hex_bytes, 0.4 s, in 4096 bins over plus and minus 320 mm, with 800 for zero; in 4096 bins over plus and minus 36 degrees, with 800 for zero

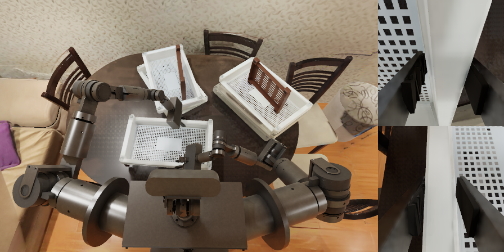R -81 1180 368, -66 75 7, 10 -1 100, 26. L -54 1211 640, 37 93 -4, 9 1 100, 31. Camera 1325, -1 89 45, 100 2 0

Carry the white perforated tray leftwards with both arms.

85F7BF8597E57FC80BFFF8697BB7D8804801809FFF
